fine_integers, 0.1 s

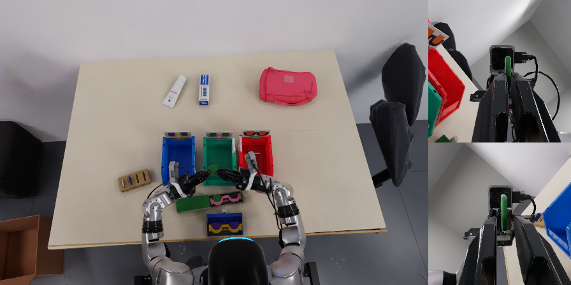R 310 23 183, 21 95 22, 63 4 -78, 14. L 309 61 185, 43 -85 31, -63 -4 77, 4. Camera 33 38 1035, 41 0 -91, 0 -100 0
30983,2342,18329,-13582,-3006,-7273,1423,30864,6063,18501,13122,-1055,9373,382

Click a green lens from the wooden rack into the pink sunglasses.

31170,3202,18518,-13551,-2974,-7296,1117,30879,6061,18481,13120,-1063,9373,0
